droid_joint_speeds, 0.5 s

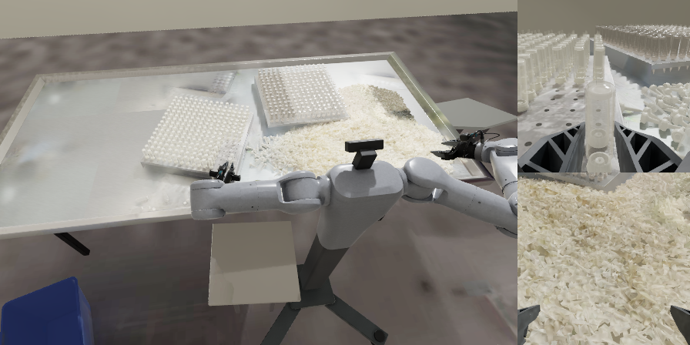R joints -5 40 -3 -98 60 10 62, 255 -508 202, 71 38 -59, 48 -88 1, 82. L joints 71 9 -10 -100 -86 -53 -14, 376 409 85, 94 -32 -15, -32 -95 1, 18. Camera -447 395 1103, 59 -9 -80, -13 -99 1

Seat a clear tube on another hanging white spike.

[0.00, 0.00, 0.00, 0.00, 0.00, 0.00, 0.00, 0.01, 0.01, -0.03, 0.01, 0.03, 0.01, -0.01, 0.00, 0.95]
